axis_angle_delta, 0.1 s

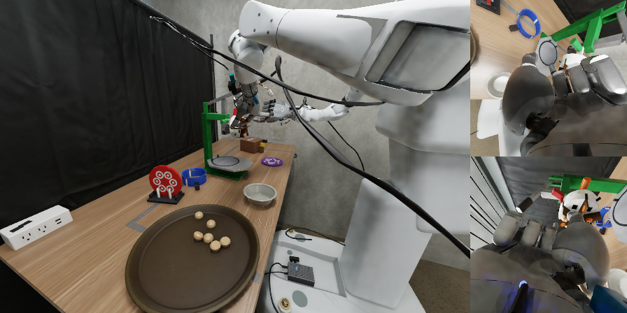R 479 -21 316, 97 11 -20, -3 -81 -59, 31, tips -21 -136 244, -17 -175 244, -3 -140 142, 17 -141 135, 35 -148 125. L 511 166 302, 76 -9 -64, -11 -99 0, 34, tips -61 143 223, -60 187 225, -30 149 127, -9 151 124, 10 157 116. Camera 279 780 407, 33 -88 -34, -94 -35 -1

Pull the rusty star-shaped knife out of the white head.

right position: 0.1 0.0 0.1; rotation: -0.41 -0.89 0.21 0.3; gripper: 3.2; thumb: 0.0 0.0 0.0; index: 0.0 0.0 0.0
left position: 0.1 0.2 -0.1; rotation: 0.62 -0.07 0.78 0.3; gripper: 3.7; index: 0.0 0.0 0.0
